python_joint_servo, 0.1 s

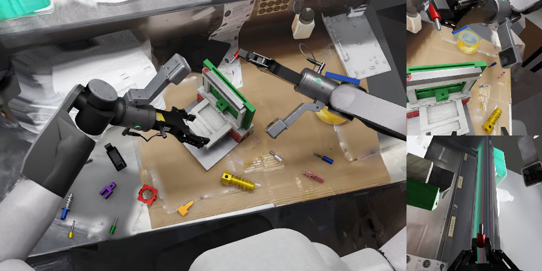R joints 58 73 -90 -99 -40 -2 -42, 499 -171 295, 67 72 18, -38 11 92, 11. L joints -72 37 78 -89 -55 48 -54, 399 -27 200, -18 -69 -70, -94 -8 33, 70. Camera 108 61 1099, 29 -10 -95, -34 -94 0
right.servo_j([1.010, 1.279, -1.567, -1.726, -0.706, -0.029, -0.737])
right.gripper.move(0.011)
left.servo_j([-1.256, 0.652, 1.356, -1.556, -0.962, 0.831, -0.937])
left.gripper.move(0.070)

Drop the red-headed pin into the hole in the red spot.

right.servo_j([1.035, 1.273, -1.515, -1.672, -0.981, -0.030, -0.697])
right.gripper.move(0.000)
left.servo_j([-1.257, 0.652, 1.358, -1.556, -0.962, 0.831, -0.937])
